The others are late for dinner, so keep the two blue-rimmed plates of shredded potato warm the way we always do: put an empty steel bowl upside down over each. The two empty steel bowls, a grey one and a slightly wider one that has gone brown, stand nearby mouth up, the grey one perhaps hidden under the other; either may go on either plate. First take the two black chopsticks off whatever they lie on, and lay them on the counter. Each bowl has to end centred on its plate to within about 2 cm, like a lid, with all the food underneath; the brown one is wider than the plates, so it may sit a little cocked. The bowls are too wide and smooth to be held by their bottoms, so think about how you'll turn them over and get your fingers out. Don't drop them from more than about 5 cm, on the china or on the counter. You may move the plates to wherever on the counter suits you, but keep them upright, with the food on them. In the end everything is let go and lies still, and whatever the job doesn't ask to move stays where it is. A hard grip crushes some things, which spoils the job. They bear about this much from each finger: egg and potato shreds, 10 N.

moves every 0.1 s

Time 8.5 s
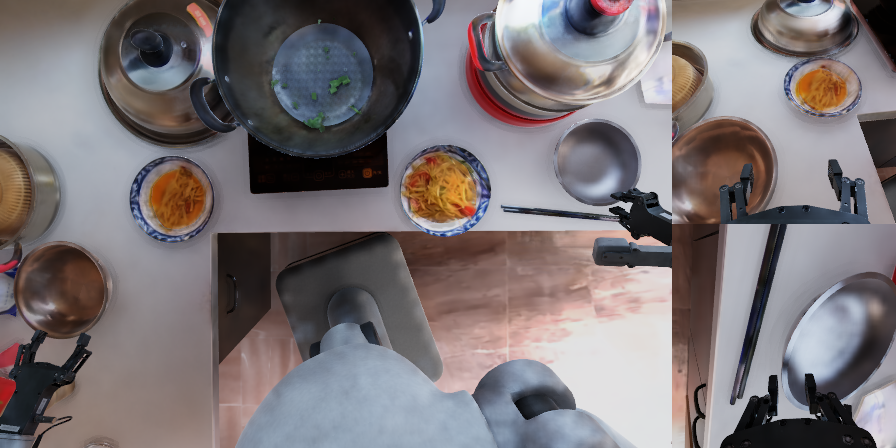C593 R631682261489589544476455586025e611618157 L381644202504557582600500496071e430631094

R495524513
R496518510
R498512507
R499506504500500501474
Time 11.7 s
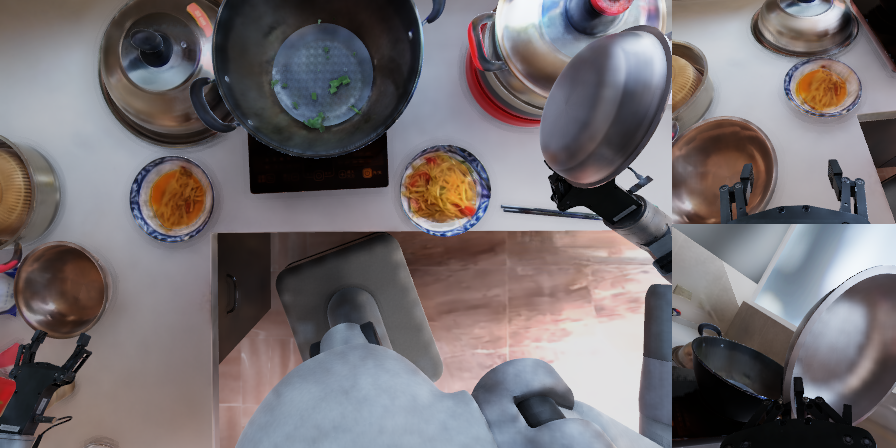C593 R565617271416466542555449566003e613626166 L381644202504557582600500496071e430631094

R465463510499484528497
R467464510498484528497
R469464509497483527497
R471465507496482527497
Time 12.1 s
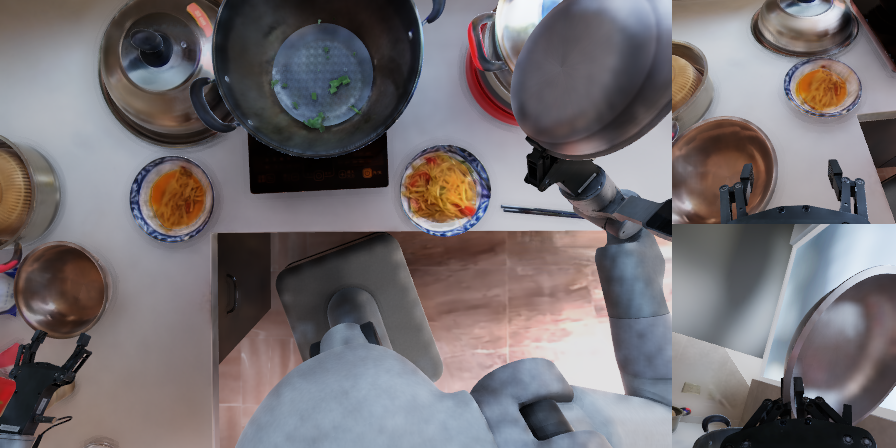C593 R553603276429435527554475581003e614633181 L381644202504557582600500496071e430631094

R473465506496482526497
R475467505494481525497
R476468504494480525497
R474472502493479524497e480528530
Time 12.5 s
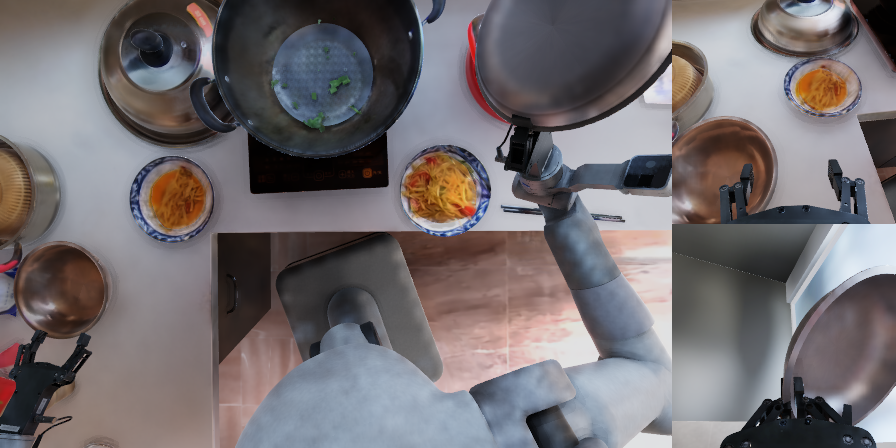C593 R544591279450415519534501594003e611642194 L381644202504557582600500496071e430631094

R472473502492478523497e475531527
R471475501492478522497
R469477500491477521497
R465481500490476519497
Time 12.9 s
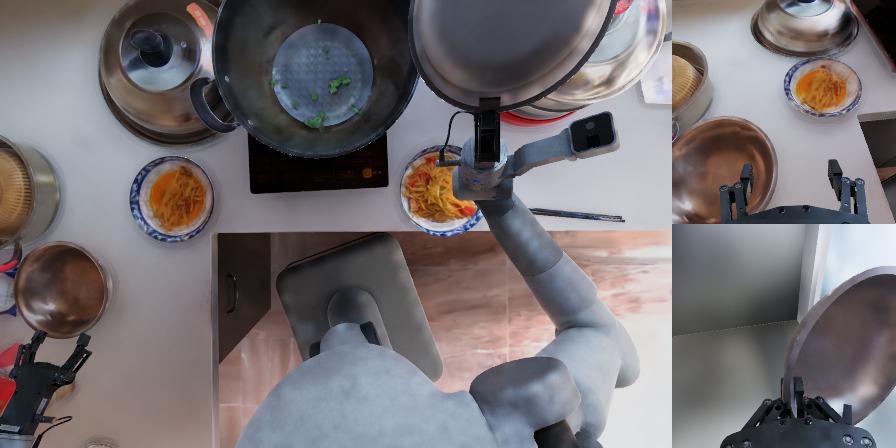C593 R531582281471407521500522598003e600653204 L381644202504557582600500496071e430631094

R463484499490475518497
R459487497489475517497
R455490495487476515497e456525508
R450495492486476513497e455524501
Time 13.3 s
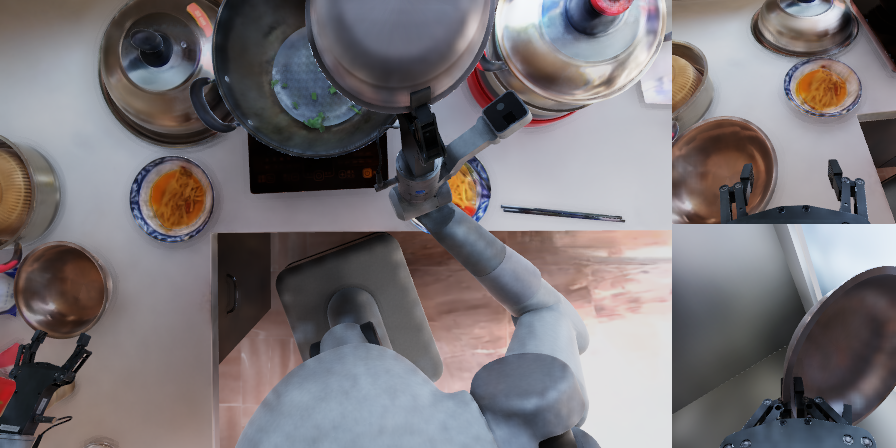C593 R514579280483407531462536585003e585662210 L381644202504557582600500496071e430631094

R447498491485476512497
R442503489483476509497
R438506486483477506497
R437512484483479503497e461512485
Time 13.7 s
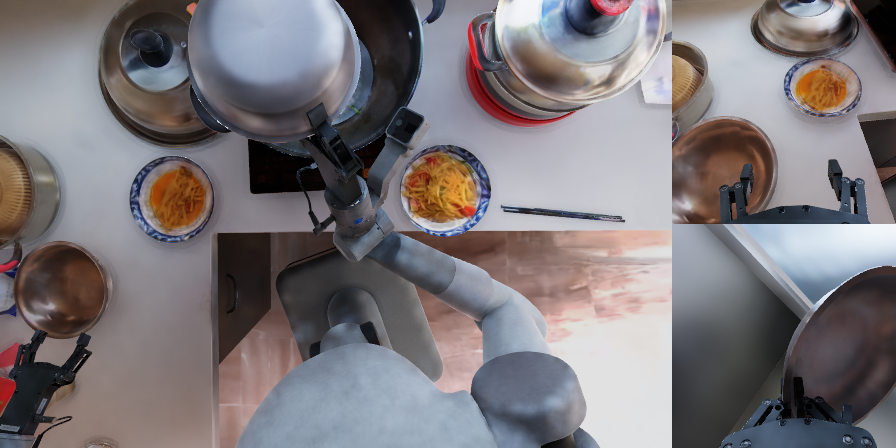C593 R489582277478415548434549557003e570668209 L381644202504557582600500496071e430631094

R438515483483480502497e463511482
R441522484484483499497
R441526483486485496497
R443531483487488492497
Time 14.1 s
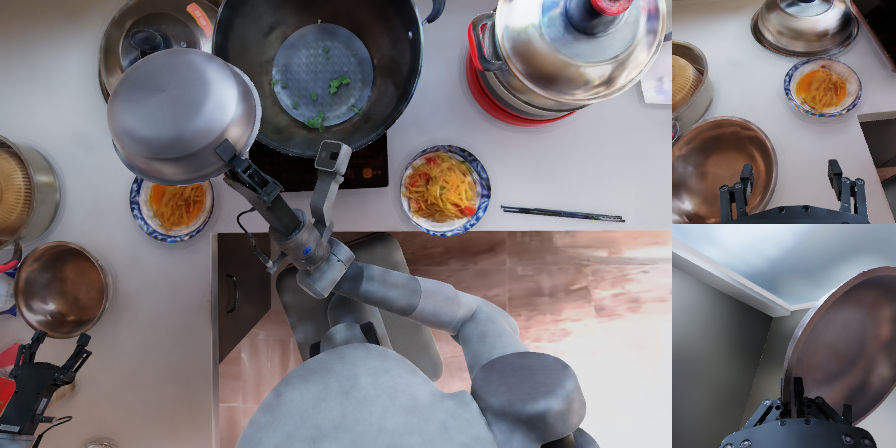C593 R467591271464427558426560531003e559670204 L381644202504557582600500496071e430631094

R444534482488490490497
R447537483491491489497
R449539484493491488497
R452542485497492486497
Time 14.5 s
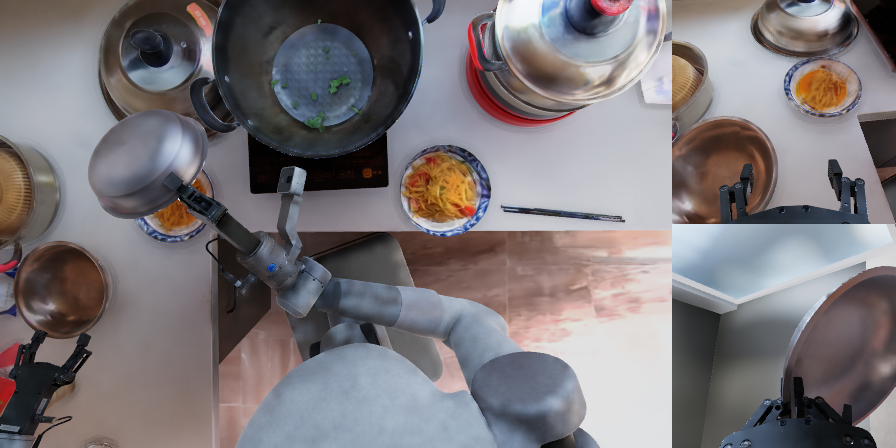C593 R442609264443445561437577510003e554671203 L381644202504557582600500496071e430631094

R454544486499493485497
R456548487502494483497
R458549488505494482497
R460552489506495481497
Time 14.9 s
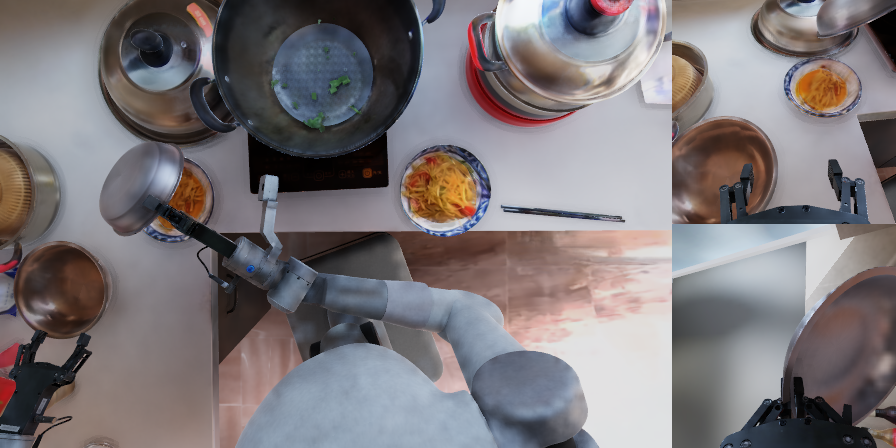C593 R424630258425460553458590509003e551670207 L381644202504557582600500496071e430631094

R461553490507495480497
R463544496506496485497
R464534503504497490497
R473519506502498496497
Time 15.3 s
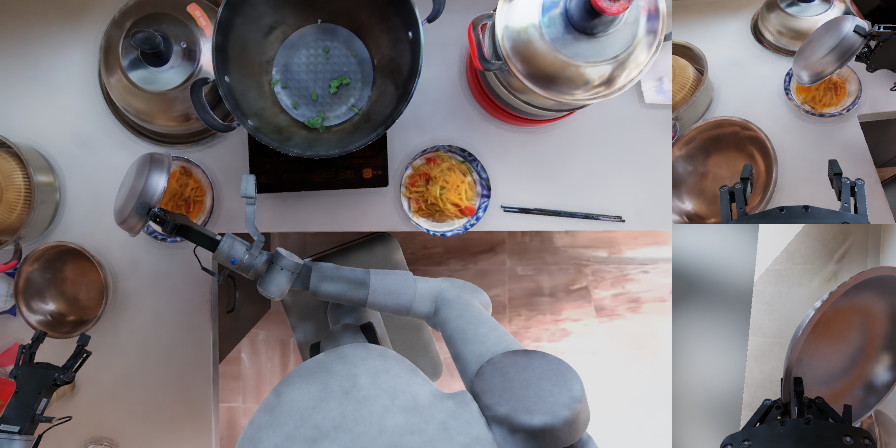C593 R410649257416473547476596513004e546669212 L381644202504557582600500496071e430631094

R482507506e485495513
R492500504e492496510
R497496500
R499496499
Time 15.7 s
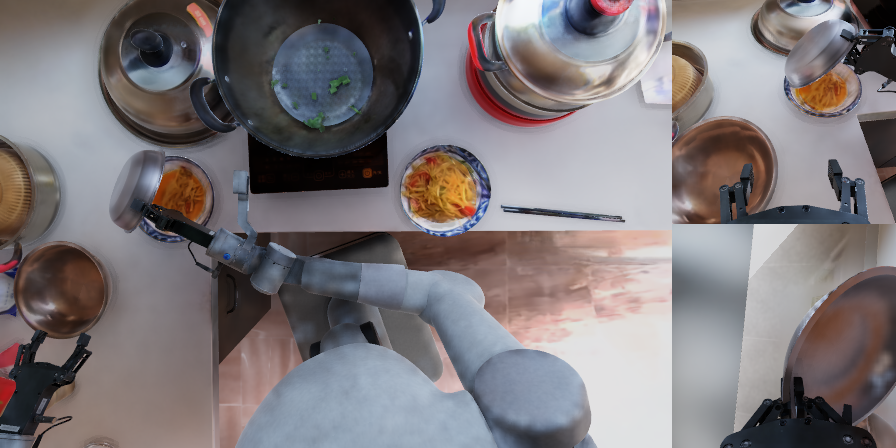C593 R407650259416473547477596513004e542668215 L381644202504557582600500496071e430631094

R499496499
R499496500
R500497500
R500498500
hold
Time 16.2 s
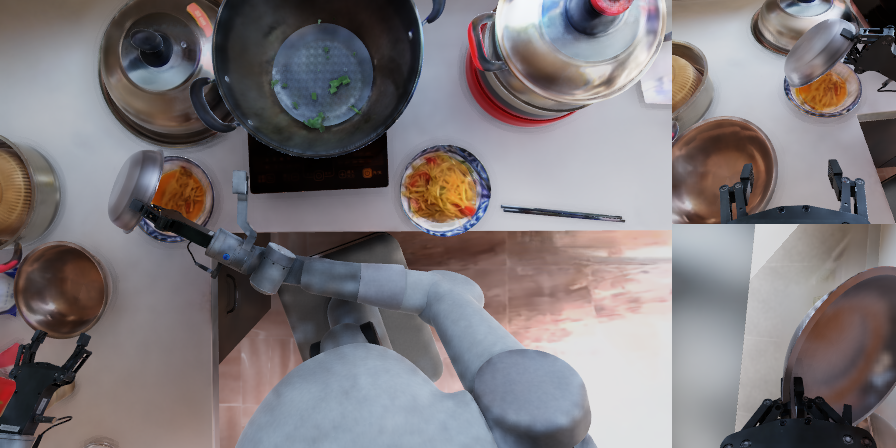C593 R407650259416473546476596514004e542668215 L381644202504557582600500496071e430631094

hold
R503503498500500500509
R506508496
R507514494501501501500
R507517494
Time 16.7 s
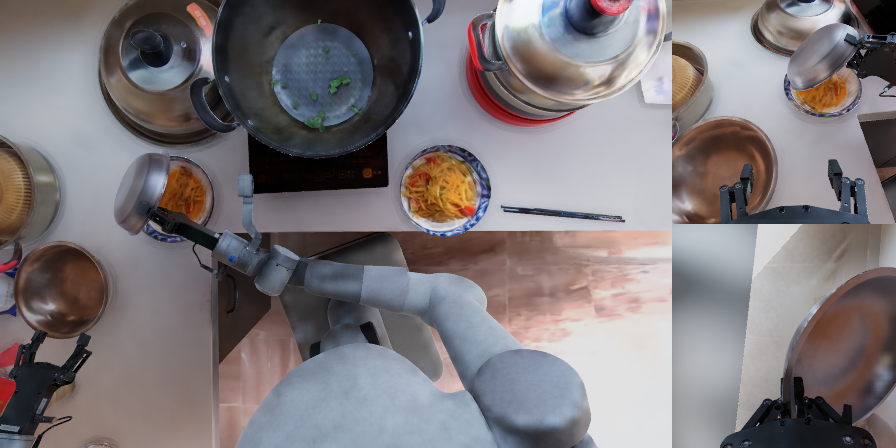C593 R409652258416471547475596515004e544668214 L381644202504557582600500496071e430631094

R504515496e504499504
R502509498e503498508
R500503500
hold
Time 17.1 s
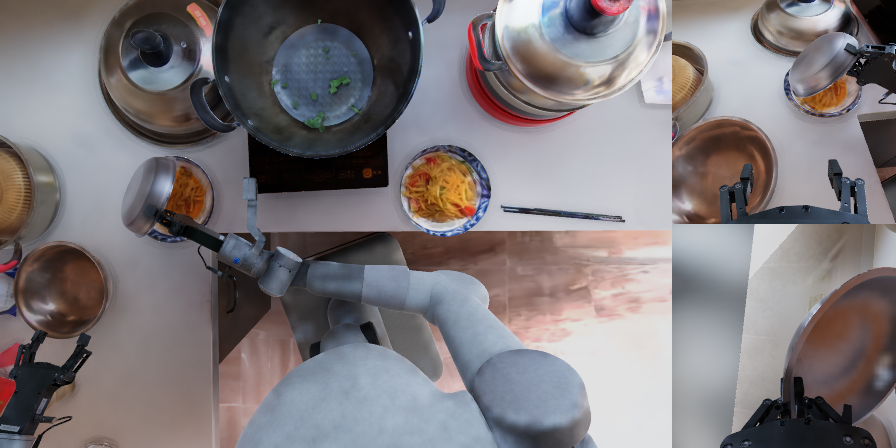C593 R410656257416471547475596515004e545668215 L381644202504557582600500496071e430631094

R502505500499500498500
R503508498498500497500
R506510497498500497500
R507511497498500496500
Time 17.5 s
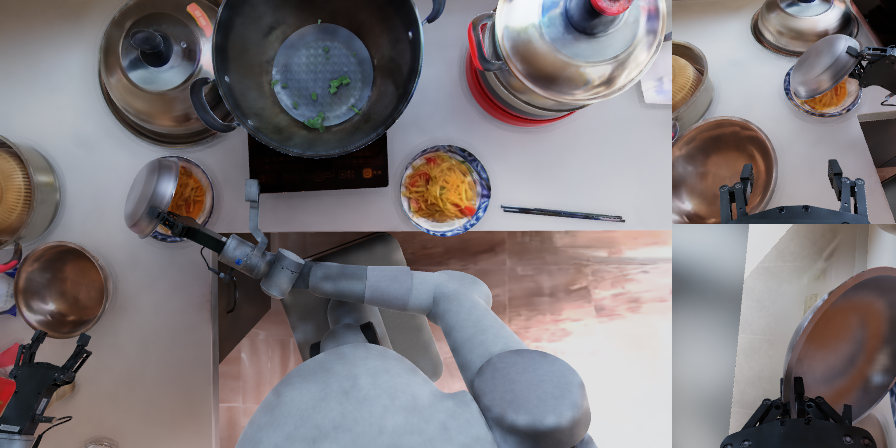C593 R411657256416474547478597513005e546668215 L381644202504557582600500496071e430631094

R507513497497500495500
R508515496497500494509e512499506
R509517496496500492500e514498507
R509518496495500490509
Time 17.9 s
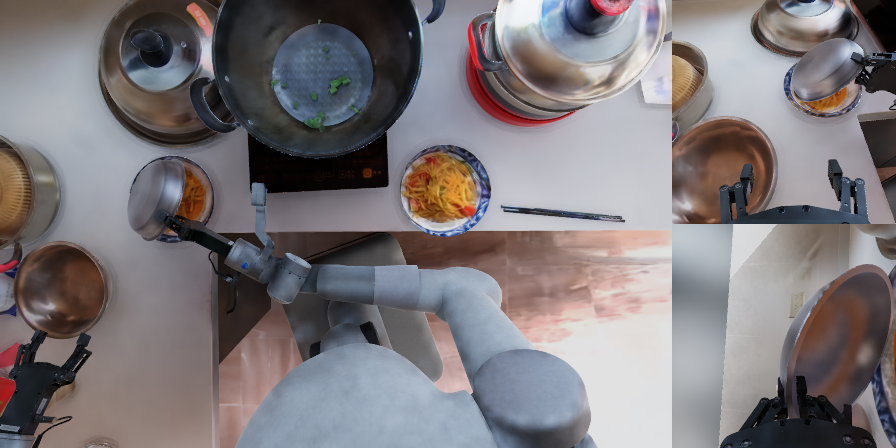C593 R413660254414483548485598509009e550668216 L381644202504557582600500496071e430631094

R510520496494500489500
R511523496493500488509
R511525496492500487500
R511526495492501485509
